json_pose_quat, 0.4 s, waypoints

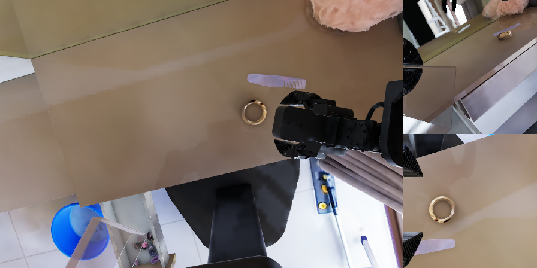R 189 -157 140, 6 40 -92, 93 -35 -9, 71. L -77 254 176, 80 -34 -50, -27 53 -80, 3. Camera 294 -64 855, -13 10 -99, -21 -98 -8
{"right": {"position": [0.189, -0.157, 0.140], "rotation": [0.150, -0.810, -0.550, -0.140], "gripper": 0.071}, "left": {"position": [-0.077, 0.254, 0.176], "rotation": [0.351, -0.329, 0.800, -0.359], "gripper": 0.003}}

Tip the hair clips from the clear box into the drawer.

{"right": {"gripper": 0.072}, "left": {"position": [-0.045, 0.254, 0.197], "rotation": [0.287, -0.439, 0.738, -0.425], "gripper": 0.000}}
